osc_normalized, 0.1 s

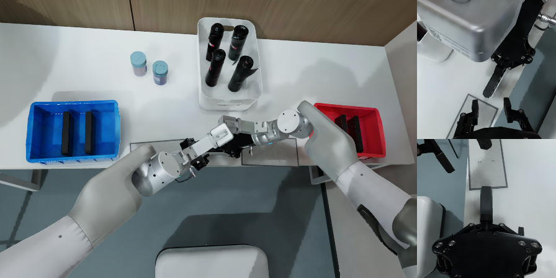R 528 42 58, -2 60 -80, 100 3 0, 0. L 500 115 116, 42 -45 -79, -81 -58 -10, 39. Camera 298 210 875, 29 -15 -94, -2 -99 15

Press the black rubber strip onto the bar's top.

[-0.004, 0.000, -0.016, 0.000, 0.000, 0.000, 1.00, -0.035, 0.003, 0.016, -0.041, -0.035, 0.133, -0.12]
